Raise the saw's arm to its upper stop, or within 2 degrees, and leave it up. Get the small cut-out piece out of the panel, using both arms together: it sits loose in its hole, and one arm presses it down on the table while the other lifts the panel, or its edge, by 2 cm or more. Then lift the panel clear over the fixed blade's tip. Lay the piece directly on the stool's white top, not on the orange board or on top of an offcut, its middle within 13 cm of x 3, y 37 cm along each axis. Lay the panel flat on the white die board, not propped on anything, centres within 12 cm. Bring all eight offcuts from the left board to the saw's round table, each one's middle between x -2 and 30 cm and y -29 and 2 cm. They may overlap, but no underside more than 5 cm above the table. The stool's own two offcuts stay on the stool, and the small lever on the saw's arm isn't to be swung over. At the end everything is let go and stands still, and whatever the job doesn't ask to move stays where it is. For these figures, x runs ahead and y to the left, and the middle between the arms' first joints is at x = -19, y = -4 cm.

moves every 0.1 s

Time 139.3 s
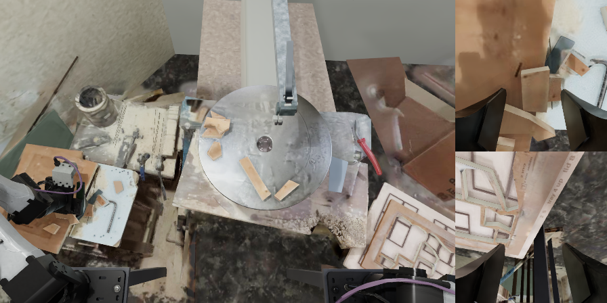C571 R649749225503600500476500403071 L376763298508590544599499484067

L502504498
L502504498
L503504497
L503504496
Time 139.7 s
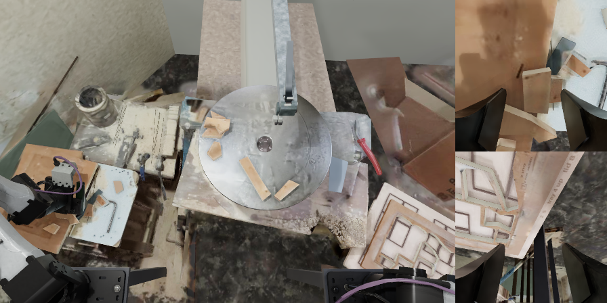C571 R649749225503600500476500403071 L376763298508589545599500484067

L503504496499499499460
L503504496499499499460
L505503496498499498460
L507503493497499498483
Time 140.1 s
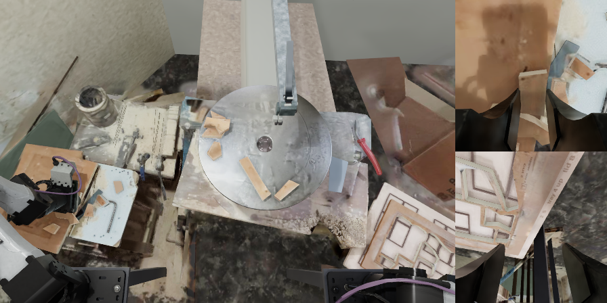C571 R649749225503600500476500403071 L375763299507588546599501483029

L507503493497499498484
L506503493497499498484
L507504493497499498484
L504498496497499498490
L501493500497499498490
L501477501497499498490
L500460502497499498490
L504434505
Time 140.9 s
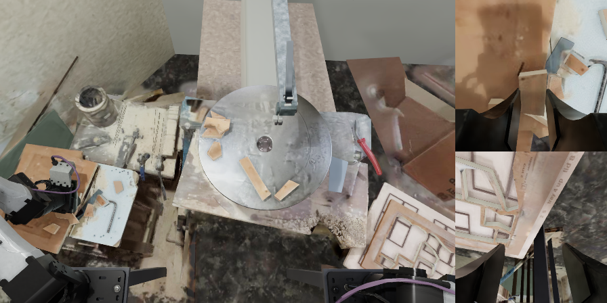C571 R649749225503600500476500403071 L376758298509589545599499483029

L507415510499500501490
L524414512500502501490
L544422512499505501490
L560432506497505499490
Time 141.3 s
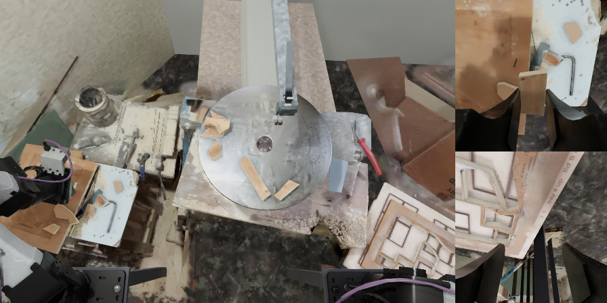C571 R649749225503600500476500403071 L385733302511588546597500476029

L564437502496504499490
L561436502496501501490
L558436503497500502490
L558437501497499502490
